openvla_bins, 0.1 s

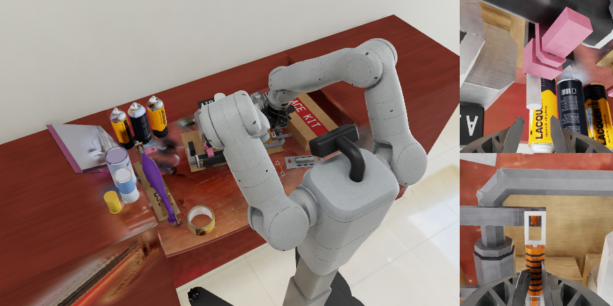R 159 -98 1446, -6 48 88, -96 23 -18, 11. L -67 -63 1340, -52 3 86, -70 56 -44, 24. Camera 1178, 0 -65 -76

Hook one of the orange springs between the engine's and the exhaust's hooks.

128 129 129 128 128 128 0 128 128 128 128 128 128 76
